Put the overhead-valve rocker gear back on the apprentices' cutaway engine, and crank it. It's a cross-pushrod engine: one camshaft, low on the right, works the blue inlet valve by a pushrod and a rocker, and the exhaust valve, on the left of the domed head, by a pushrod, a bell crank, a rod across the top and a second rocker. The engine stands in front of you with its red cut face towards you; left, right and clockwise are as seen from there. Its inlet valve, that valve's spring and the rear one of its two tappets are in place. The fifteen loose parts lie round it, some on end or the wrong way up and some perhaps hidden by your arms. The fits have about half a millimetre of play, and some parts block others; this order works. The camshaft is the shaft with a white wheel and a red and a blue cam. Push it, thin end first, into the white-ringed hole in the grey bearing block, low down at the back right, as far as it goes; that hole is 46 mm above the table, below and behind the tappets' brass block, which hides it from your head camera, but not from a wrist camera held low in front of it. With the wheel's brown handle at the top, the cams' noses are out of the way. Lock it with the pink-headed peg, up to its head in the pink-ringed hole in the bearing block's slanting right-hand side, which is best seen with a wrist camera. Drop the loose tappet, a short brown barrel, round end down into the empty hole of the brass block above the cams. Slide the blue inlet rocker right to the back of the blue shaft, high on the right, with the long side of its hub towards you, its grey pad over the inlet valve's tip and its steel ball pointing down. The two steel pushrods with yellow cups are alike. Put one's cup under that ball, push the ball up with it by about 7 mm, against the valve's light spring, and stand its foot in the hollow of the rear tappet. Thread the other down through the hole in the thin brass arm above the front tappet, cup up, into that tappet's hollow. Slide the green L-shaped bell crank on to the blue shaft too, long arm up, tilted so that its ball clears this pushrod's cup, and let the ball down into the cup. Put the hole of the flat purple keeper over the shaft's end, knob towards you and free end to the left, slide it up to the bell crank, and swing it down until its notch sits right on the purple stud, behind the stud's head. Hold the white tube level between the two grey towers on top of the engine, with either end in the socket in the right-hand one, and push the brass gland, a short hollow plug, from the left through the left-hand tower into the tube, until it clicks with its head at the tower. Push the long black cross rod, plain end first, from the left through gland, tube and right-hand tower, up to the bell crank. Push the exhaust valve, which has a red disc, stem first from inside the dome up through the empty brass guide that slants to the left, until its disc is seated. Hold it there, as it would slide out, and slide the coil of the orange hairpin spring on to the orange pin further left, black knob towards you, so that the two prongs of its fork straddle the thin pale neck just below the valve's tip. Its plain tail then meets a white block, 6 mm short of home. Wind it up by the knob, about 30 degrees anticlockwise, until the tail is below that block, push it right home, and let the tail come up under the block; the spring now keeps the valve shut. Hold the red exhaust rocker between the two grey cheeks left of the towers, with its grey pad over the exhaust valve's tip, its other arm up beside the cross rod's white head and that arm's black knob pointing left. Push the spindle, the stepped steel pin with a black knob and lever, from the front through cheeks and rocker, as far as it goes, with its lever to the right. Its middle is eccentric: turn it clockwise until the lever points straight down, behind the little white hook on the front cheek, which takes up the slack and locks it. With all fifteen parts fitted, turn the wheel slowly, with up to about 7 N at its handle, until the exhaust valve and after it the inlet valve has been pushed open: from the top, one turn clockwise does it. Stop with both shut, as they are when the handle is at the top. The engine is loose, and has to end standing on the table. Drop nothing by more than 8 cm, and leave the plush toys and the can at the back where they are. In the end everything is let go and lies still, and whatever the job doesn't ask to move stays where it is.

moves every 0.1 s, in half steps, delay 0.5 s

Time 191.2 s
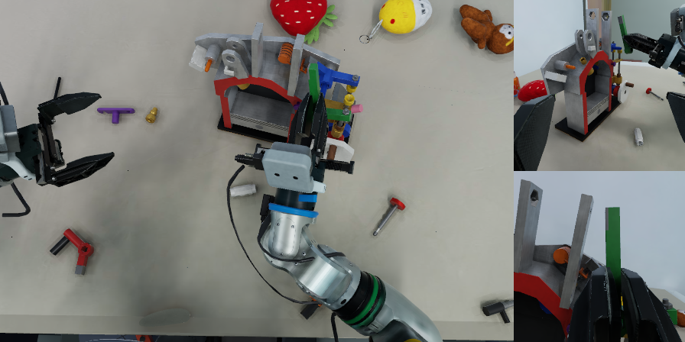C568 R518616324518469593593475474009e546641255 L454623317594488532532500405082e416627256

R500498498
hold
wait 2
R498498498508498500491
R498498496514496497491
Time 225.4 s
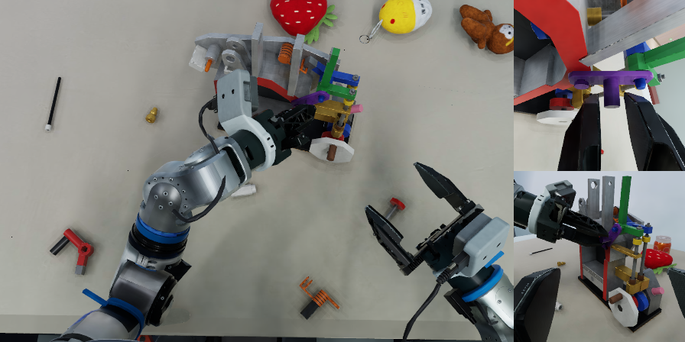C568 R540624298438490577578496562081e572601230 L517628324567538564560422483018e464638269

L486496491
L487494489
L492496492e510502494
L494498496e512502493
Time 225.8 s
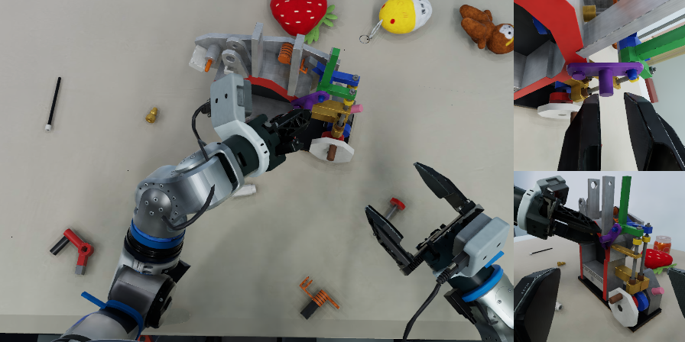C568 R540624298438490577578496562081e572601230 L515626322567537564560422482018e464639269

L494504502
L496504504
L498504502
hold
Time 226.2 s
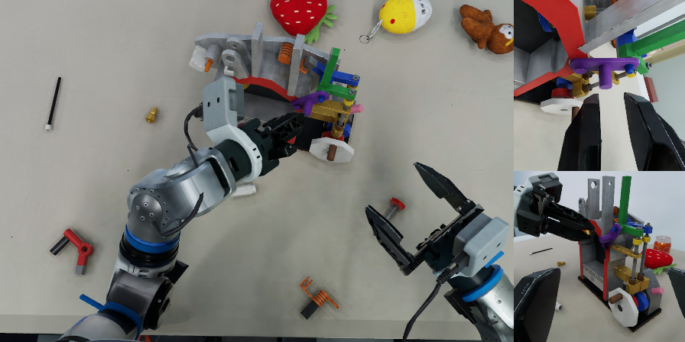C568 R540624298438490577578496562081e572601230 L513625320567537564561422482018e464640268

hold
L486512499512506501525
L474520495526514503525
L466520492538520504533
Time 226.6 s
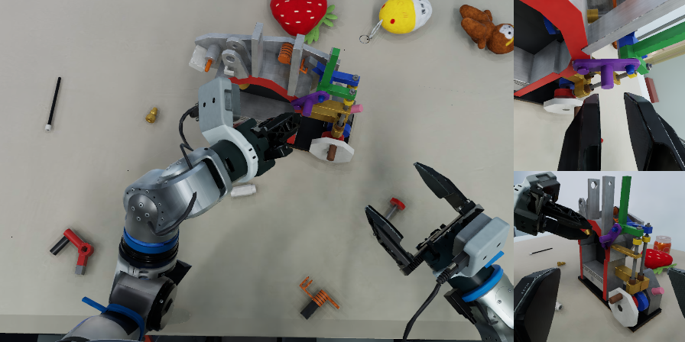C568 R540624298438490577578496562081e572601230 L512625320567537565561422482018e464640268

L468514492542520504520
L466512492544520504529
L464512492544520504521
L458510492542520506513
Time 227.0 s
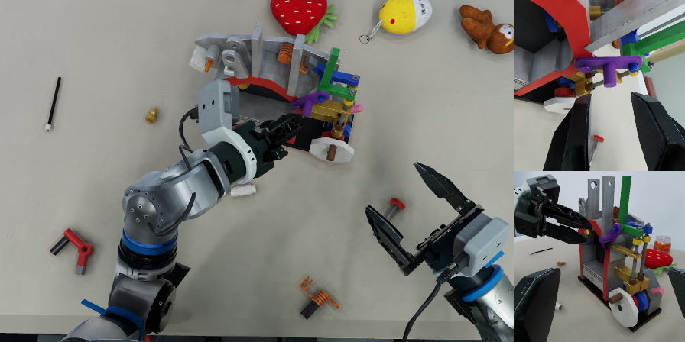C568 R540624298438490577578496562081e572601230 L510628320569534564560423477041e461641266

L452504492542520504500
L440496495542518504500
L432490495544518502500
L422482500542516502500
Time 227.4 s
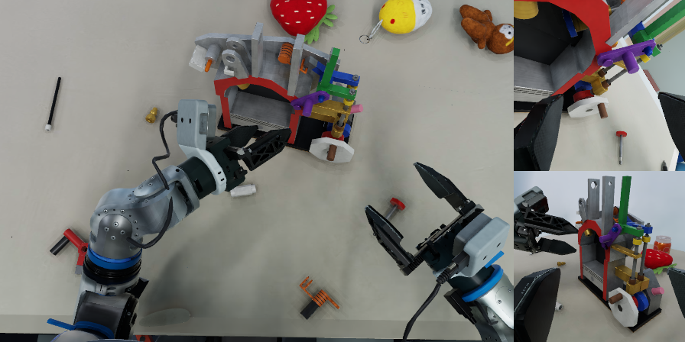C568 R540624298438490577578496562081e572601230 L505631319575522563558432455074e450645262

L414478502540514502500
L434480503530510502500
L432478503528508501500
L424474504530510500500
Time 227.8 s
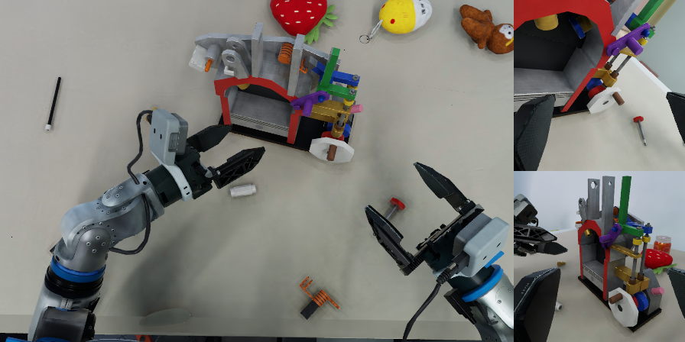C568 R540624298438490577578496562081e572601230 L494633317583509555551450431081e436644256

L418476504528508503500
L418474504528508503500
L416474502528508503500
L418474504528508505500
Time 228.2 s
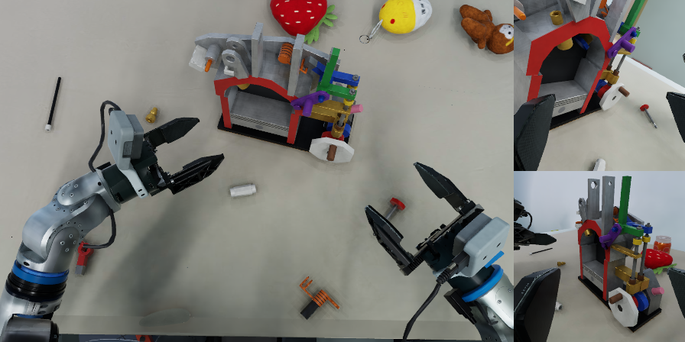C568 R540624298438490577578496562081e572601230 L483631316588499548545464418081e428641253

L440478505522504503500
L450480504518502503500
L454482502516502501500
L452482502516502503500
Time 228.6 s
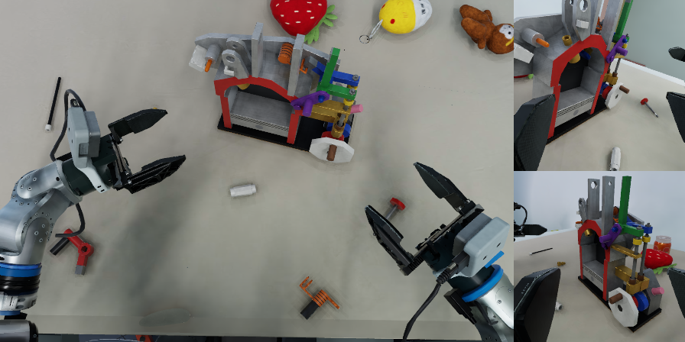C568 R540624298438490577578496562081e572601230 L471628316591493541538478410081e423638253

L458484502514500501500
L464484502512500503500
L468484502510500501500
L470486501510500501500
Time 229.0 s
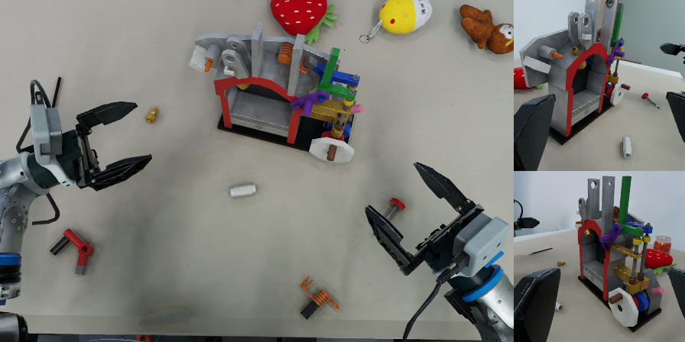C568 R540624298438490577578496562081e572601230 L463626317593490536535487407081e422636254

L470486501510498501500
L470486503510498503500
L474486503508498504500
L480488503506498502500
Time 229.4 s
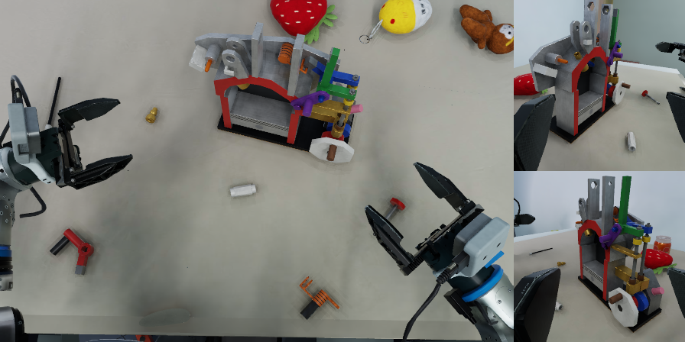C568 R540624298438490577578496562081e572601230 L458625317594489533532493406081e421634256

L486490501506498502500
L488490501506496502500
L488490503
L490490502
